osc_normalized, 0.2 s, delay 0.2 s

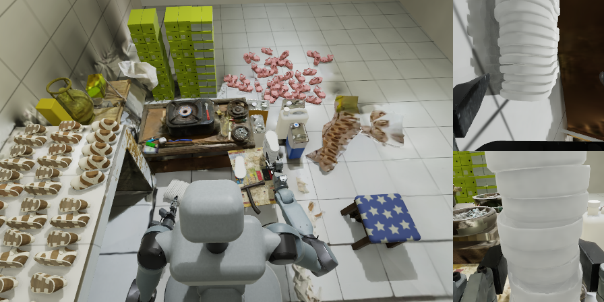R 604 -308 366, 99 11 -3, 11 -99 0, 55. L 410 304 92, 87 -8 -48, 46 -18 87, 101. Camera -166 -37 1580, 55 0 -84, -2 -100 -1

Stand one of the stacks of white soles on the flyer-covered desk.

[0.000, 0.000, 0.000, 0.000, 0.000, 0.000, 0.73, 0.026, 0.011, -0.024, 0.000, 0.000, 0.000, -1.00]
